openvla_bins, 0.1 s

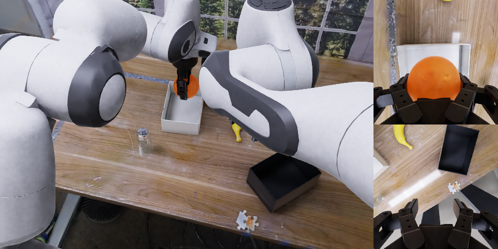R 131 5 870, 1 60 80, 68 58 -45, 57. L -3 -113 1165, 3 59 81, -15 80 -58, 70. Camera 1003, 0 -59 -80

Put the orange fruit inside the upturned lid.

128 128 128 128 128 128 171 128 128 128 128 128 128 164
